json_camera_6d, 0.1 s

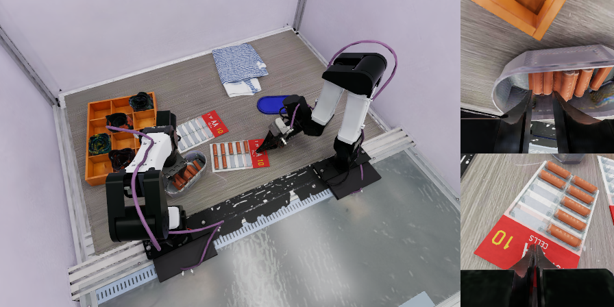R 105 -11 999, -84 54 -1, -53 -83 20, 0. L -182 72 910, -17 36 92, 70 -61 37, 23. Camera 873, 0 -51 -86
{"right": {"position": [0.105, -0.011, 0.999], "rotation": [-0.102, -0.177, -0.979, -0.525, -0.826, 0.204], "gripper": 0.000}, "left": {"position": [-0.182, 0.072, 0.910], "rotation": [-0.691, -0.708, 0.146, 0.702, -0.610, 0.368], "gripper": 0.023}}

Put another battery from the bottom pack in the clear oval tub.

{"right": {"position": [0.122, 0.007, 1.016], "rotation": [-0.200, -0.221, -0.955, -0.521, -0.801, 0.294], "gripper": 0.000}, "left": {"position": [-0.183, 0.075, 0.908], "rotation": [-0.691, -0.708, 0.143, 0.702, -0.611, 0.367], "gripper": 0.029}}
